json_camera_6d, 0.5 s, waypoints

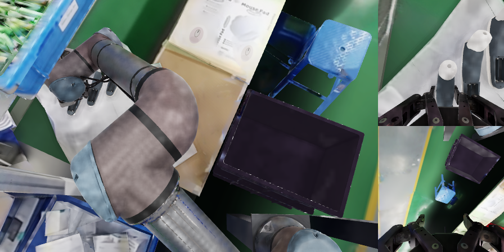R 799 -138 423, 3 -23 97, -100 0 3, 88. L -397 -117 967, 1 27 96, 97 23 -8, 45. Camera 912, -1 -27 -96
{"right": {"position": [0.799, -0.138, 0.423], "rotation": [0.003, 0.973, 0.229, -1.000, -0.003, 0.027], "gripper": 0.088}, "left": {"position": [-0.397, -0.117, 0.967], "rotation": [0.239, -0.935, 0.261, 0.971, 0.226, -0.079], "gripper": 0.045}}

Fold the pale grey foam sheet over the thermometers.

{"right": {"position": [0.799, -0.138, 0.423], "rotation": [0.003, 0.973, 0.229, -1.000, -0.003, 0.027], "gripper": 0.088}, "left": {"position": [-0.348, -0.089, 0.887], "rotation": [0.362, -0.898, 0.250, 0.932, 0.345, -0.114], "gripper": 0.045}}
